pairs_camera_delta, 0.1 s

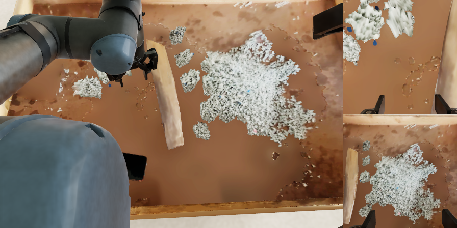R 280 -137 459, -6 -3 100, 100 -6 6, 88. L -108 -98 791, -4 47 88, 94 -29 19, 69. Camera 767, 3 -46 -89

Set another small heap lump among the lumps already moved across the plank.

L: position x=-99 y=-51 z=+23 rotation rx=-0.8 ry=+12.9 rz=+24.6 grip=-1
